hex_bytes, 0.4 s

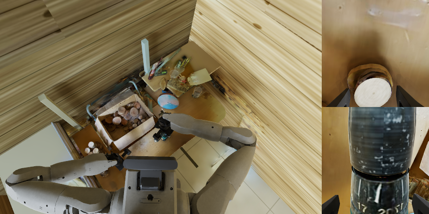R 44 1172 383, 0 100 -1, -81 1 59, 78. L -255 1310 181, 10 99 3, 74 -6 -67, 49. Camera 1414, 2 90 43, 100 -2 0

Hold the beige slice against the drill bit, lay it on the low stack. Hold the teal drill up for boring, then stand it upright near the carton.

7F77F277D7F87F38091D280C814747800800800700
